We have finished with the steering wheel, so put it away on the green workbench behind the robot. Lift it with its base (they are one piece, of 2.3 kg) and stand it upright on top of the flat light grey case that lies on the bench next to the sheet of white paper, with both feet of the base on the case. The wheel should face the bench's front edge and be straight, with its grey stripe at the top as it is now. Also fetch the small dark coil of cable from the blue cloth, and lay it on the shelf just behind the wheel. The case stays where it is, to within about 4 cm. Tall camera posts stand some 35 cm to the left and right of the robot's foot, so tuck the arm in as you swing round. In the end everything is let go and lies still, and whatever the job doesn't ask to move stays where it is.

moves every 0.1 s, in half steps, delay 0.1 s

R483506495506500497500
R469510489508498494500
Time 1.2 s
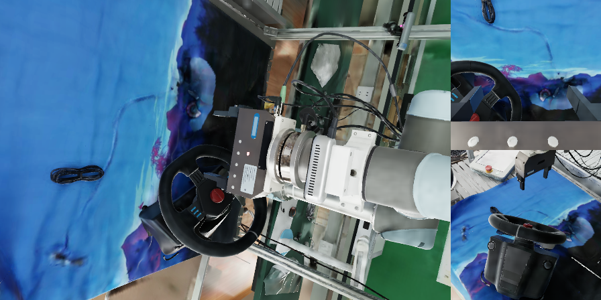C644 R605592206501600495467496406110

R433524477508498491500
R403534468505496491500
R369556454503496489493
R345574445498494487493
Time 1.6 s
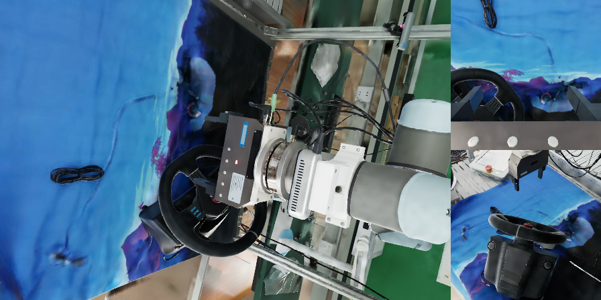C644 R598594203504600498468499405109

R333596440495494485485
R330612437495494485489
R350638442495494485487
R372658449497494486492
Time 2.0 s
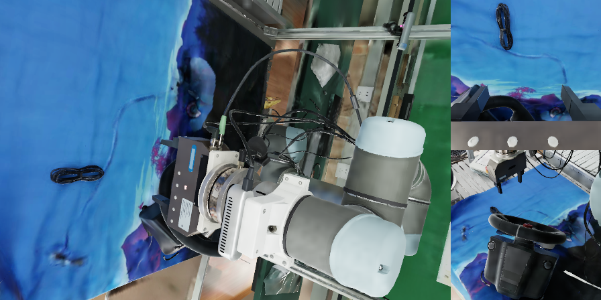C644 R579605197510599497470500404093

R407668461498496490494
R436670472498496493500
R461648482
R481626490
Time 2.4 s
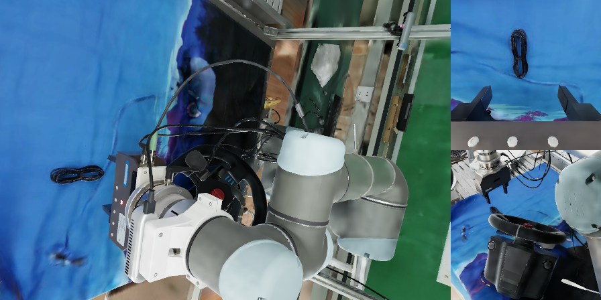C644 R566624192515599496472500404086

R491588495
R497556497
R499530499
R500516497
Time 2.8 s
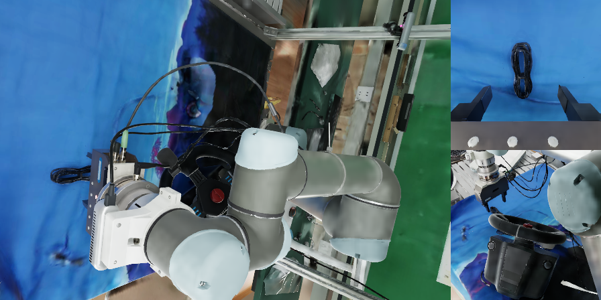C644 R565635191515599496473500404086

R499508499
R499504499
R500502500
hold
